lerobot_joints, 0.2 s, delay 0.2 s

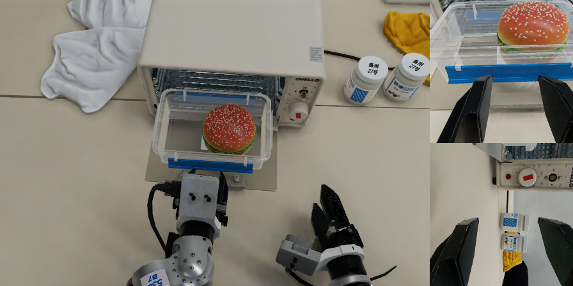R joints -3 -65 37 -37 -29 39 -14, 289 -179 65, 96 15 -24, 24 -2 97, 52. L joints -31 8 -34 -29 -41 51 65, 321 5 78, 94 -9 -34, -10 -99 -1, 40. Camera 92 -13 654, 45 1 -89, 3 -100 0
{"right_j1.pos": -3.4, "right_j2.pos": -65.2, "right_j3.pos": 37.1, "right_j4.pos": -37.2, "right_j5.pos": -28.6, "right_j6.pos": 38.6, "right_j7.pos": -13.7, "right_grip.pos": 64, "left_j1.pos": -30.6, "left_j2.pos": 8.2, "left_j3.pos": -34.0, "left_j4.pos": -29.5, "left_j5.pos": -40.6, "left_j6.pos": 51.2, "left_j7.pos": 65.1, "left_grip.pos": 49}

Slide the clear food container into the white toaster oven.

{"right_j1.pos": -3.4, "right_j2.pos": -65.2, "right_j3.pos": 37.1, "right_j4.pos": -37.2, "right_j5.pos": -28.6, "right_j6.pos": 38.6, "right_j7.pos": -13.7, "right_grip.pos": 63, "left_j1.pos": -29.8, "left_j2.pos": 6.7, "left_j3.pos": -36.3, "left_j4.pos": -27.8, "left_j5.pos": -37.4, "left_j6.pos": 47.8, "left_j7.pos": 66.7, "left_grip.pos": 49}
